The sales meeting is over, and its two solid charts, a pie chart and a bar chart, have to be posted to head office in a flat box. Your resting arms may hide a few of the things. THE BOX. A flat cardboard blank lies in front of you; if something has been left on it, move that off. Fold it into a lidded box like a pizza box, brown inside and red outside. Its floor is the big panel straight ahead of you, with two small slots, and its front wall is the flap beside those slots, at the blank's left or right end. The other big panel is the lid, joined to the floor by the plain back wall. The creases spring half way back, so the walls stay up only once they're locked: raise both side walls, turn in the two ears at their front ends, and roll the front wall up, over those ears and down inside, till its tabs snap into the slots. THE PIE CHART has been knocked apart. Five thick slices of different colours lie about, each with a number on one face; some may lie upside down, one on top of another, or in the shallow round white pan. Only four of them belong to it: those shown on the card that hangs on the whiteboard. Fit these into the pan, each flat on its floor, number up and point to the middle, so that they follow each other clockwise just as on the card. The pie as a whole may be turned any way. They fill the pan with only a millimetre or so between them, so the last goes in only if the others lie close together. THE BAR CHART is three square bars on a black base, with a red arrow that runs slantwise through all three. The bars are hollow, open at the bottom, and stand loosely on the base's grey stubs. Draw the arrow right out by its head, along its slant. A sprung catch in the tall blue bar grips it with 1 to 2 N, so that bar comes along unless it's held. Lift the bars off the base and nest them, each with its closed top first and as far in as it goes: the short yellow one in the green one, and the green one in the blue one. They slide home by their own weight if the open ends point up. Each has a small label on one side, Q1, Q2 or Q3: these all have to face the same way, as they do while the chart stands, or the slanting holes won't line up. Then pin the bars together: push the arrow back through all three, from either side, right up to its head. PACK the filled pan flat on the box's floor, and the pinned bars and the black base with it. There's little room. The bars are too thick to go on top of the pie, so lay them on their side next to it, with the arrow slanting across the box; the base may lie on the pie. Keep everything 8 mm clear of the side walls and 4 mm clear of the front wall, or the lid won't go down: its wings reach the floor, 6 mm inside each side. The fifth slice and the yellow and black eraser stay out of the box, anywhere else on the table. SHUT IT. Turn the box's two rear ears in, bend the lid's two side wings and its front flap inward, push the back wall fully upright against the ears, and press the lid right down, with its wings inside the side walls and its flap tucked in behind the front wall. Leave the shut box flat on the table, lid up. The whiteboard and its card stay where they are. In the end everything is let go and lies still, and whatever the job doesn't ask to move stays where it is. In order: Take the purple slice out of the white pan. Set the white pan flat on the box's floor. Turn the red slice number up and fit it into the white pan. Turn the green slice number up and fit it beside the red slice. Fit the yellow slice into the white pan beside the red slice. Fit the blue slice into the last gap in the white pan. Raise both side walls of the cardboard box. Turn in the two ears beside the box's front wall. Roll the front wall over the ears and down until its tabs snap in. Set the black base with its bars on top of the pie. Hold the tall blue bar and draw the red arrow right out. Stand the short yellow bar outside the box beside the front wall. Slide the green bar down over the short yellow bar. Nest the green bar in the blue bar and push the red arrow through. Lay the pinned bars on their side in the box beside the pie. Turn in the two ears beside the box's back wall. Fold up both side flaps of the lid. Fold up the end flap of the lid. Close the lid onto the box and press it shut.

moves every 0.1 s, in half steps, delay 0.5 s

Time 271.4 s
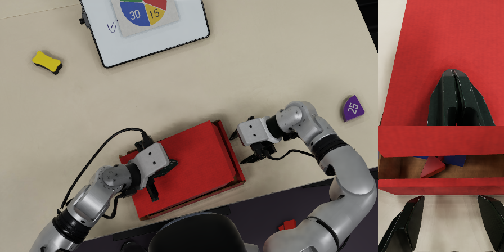C573 R527725308434570474464501593057e572674279 L493713300573559535544500410000e436685247

L483506487
L466478482
L446472471499500496500
L439482465501502490500
L439492467503502488500
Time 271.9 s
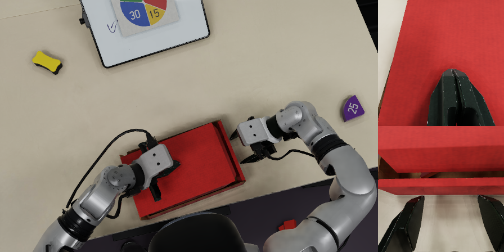C573 R527725308434570474464501593057e572674279 L494717300572561534543501410000e437686247

L439490474506502487500
L430494475506500487500
L426494474506500487500
L426502474506500485500
L428510475507500483500
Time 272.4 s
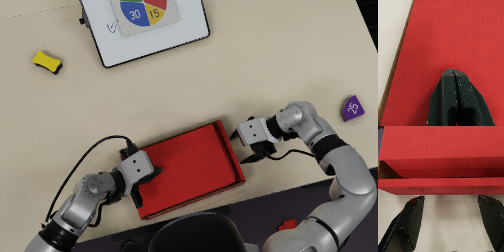C573 R527725308434570474464501593057e572674279 L483716296571561535544501410000e432683239

L449512483506498487500
L471532491508498488500
L491550495506500485500
L492550493503498488500
L502530492
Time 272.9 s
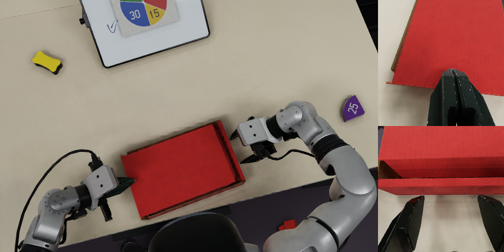C573 R527725308434570474464501593057e572674279 L468716290577552537543500410000e429680229

L518510497
L531502501
L532498503
L523498500
L521500500
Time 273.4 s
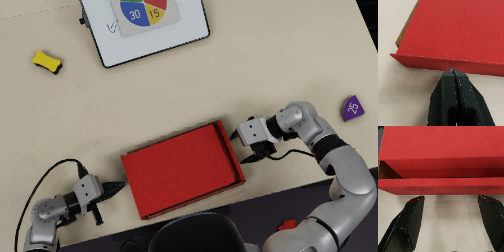C573 R527725308434570474464501593057e572674279 L463722290581542541545502411000e432686228

L521502500
L521502500
L523502499
L525502499
L525502499
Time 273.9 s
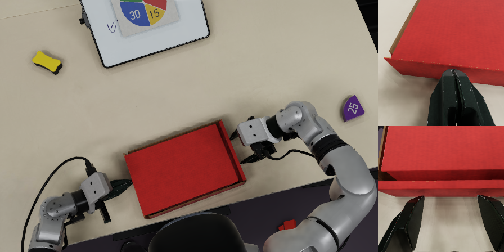C573 R527725308434570474464501593057e572674279 L468722291581542541545501411000e432686228

L522502496
R494500498 L518500495
R495500496 L517500492499506496500
R495500496 L517500492499506496500
R493498496 L516500494
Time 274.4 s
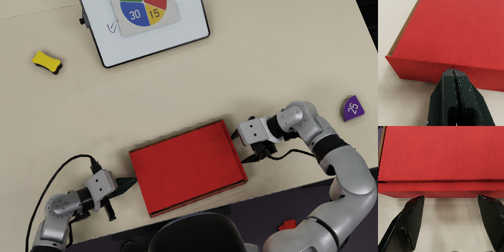C573 R527725309434571475465501594057e572674279 L470722292580543542546501411000e433687229

R495500496 L516500494
R495500496 L516500494
R495498496 L516500494
R495500496 L516500494
R495500496 L516500494
R495500496 L516500494
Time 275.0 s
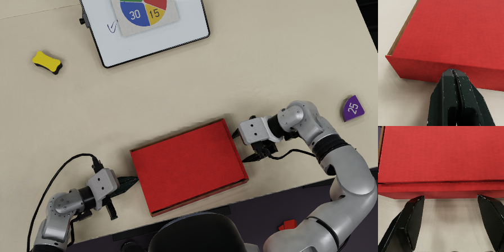C573 R528726309434571475466501594057e572674278 L471722293579544542546502411000e433687229

R495498496 L516500494
R495500496 L516500494
R495500496 L516500494
R495498496 L516500494
R495498496 L516500494
R497498497 L505494489
R497496497499498504500 L494490484
R511484499496504513500 L487484480
R529472502492512521500 L480480482
R524452505497524512500 L487486488
R510438507501530496500 L493496489
R500452500500522492500 L498500493
R479484492497516495500 L498502493
R474500496499516496500 L498502493
R476506495500516494500 L498502493
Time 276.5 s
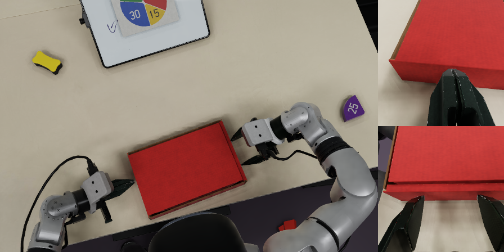C573 R528723307428564473466501594057e573674277 L468720290581543540544502410000e432685228

R485508495500514494500 L499502496
R498514501500512494500
R509520505500510494500
R515524506500508494500
R515524506500506494500
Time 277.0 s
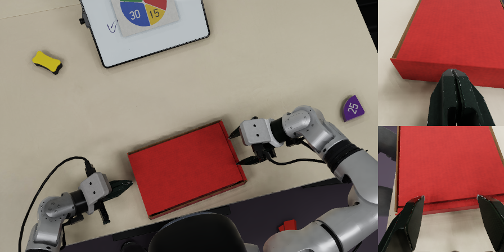C573 R523716306426565482476500597057e577668274 L468719290581542540544501410000e431685227

R516524509500506492500
R518526510500506492500
R520524510500506492500
R520518510500506492500
R520512510500506492500
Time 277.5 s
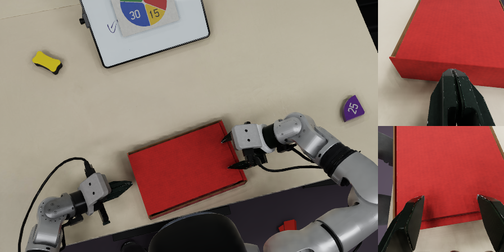C573 R520717304425564484479500598057e577668274 L468719290581542540544501410000e431685227

R521512508500506492500
R521512508500506492500
R521512508500506492500
R519510508500506492500
R517510507500506492500
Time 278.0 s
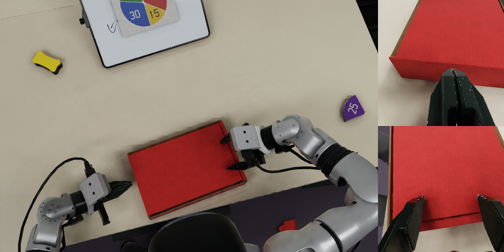C573 R519720304425564484479500598057e576670275 L468719290581542540544500410000e431685227

R513508504500504494500
R512508503499504496500
R510508503499504496500
R510508503499504496500
R510508503499504496500
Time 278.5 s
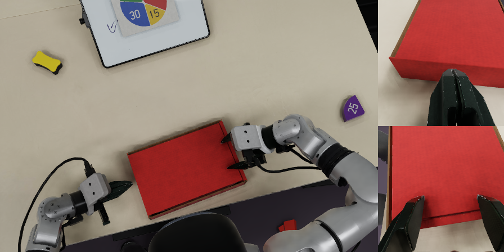C573 R520720305425564485479499598057e577669274 L468719290581542540544500410000e431684227

R510508503499504496500
R510508503499504496500
R510508503499504496500
R510508503499504496500
R510508503499504496500
R510508503499504496500
R517486505499504496500 L478462489500500500530
R525464507499504496500 L454426478500500500530
R525452507499506498500 L450408479502498499540
R511442505498504506500 L461412484504500495533
R508444507500506508500 L464420487504500495521
R521446513502512509500 L474446495503500497506
R529448515502516507500 L489470501
R529452515502518507500 L498488506
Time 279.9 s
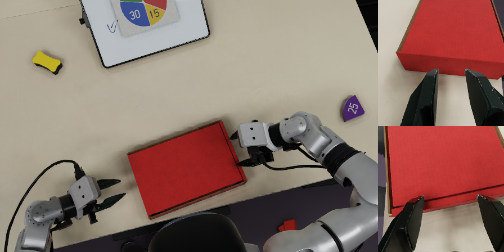C573 R525719306429569488484501599058e578667273 L462713286580545539544499410033e429679224

R511466512502510509500 L496492505
R509472511502508509500 L496494505
R511472512504508507500 L496494505
R514472510502510507500 L496496505
R509472511504510507500 L497496503
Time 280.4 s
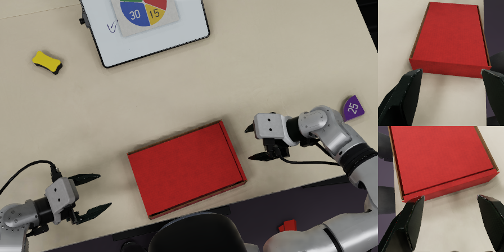C573 R532710308428569494494502600058e580659270 L457702284582543539544499410059e427670221

R507476511504508507500 L498498501
R507478511505506506500
R507478511503506505500
R508478509503506505500
R507480506503506505500
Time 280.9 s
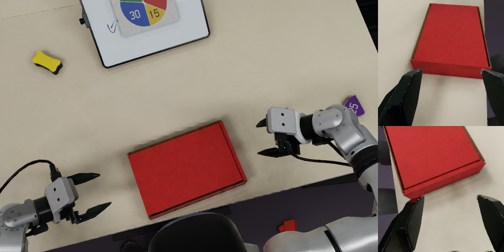C573 R537706310427569500502502600058e580655267 L457701284581543540544500410059e427670221

R501486504503504505500
R496488505
R495490503
R495490503
R495490503
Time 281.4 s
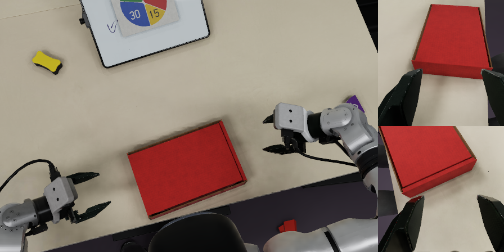C573 R540704311427568504507501600058e580653266 L457701284581542540544500410059e427670221

R497492503
R498494501
R499496502
hold
hold
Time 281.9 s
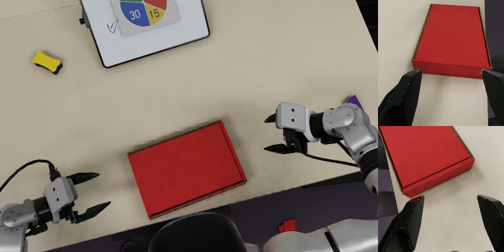C573 R540703312427568505508501600058e580652266 L457701284581542540544500410059e427670221

hold
hold
hold
hold
hold
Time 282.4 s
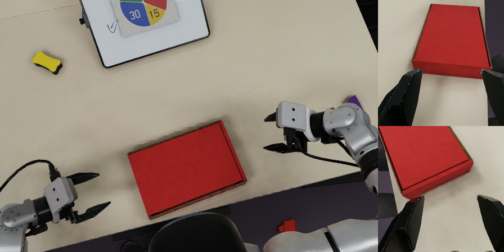C573 R540702312426567506508501600058e580652266 L456701284581542540544500410059e427670221

hold
hold
hold
hold
hold
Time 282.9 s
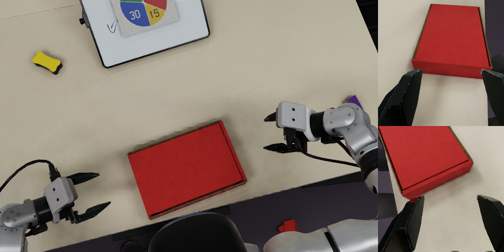C573 R540702312426567506508501600058e580652266 L456701284581542540544500410059e427670221

hold
hold
hold
hold
hold
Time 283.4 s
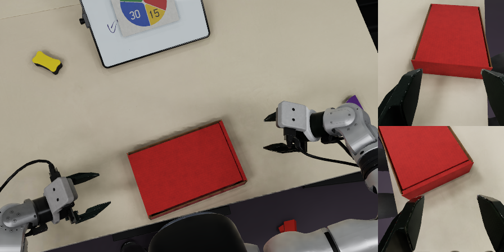C573 R540702312426567506508501600058e580652266 L456701284581542540544500410059e427670221

done
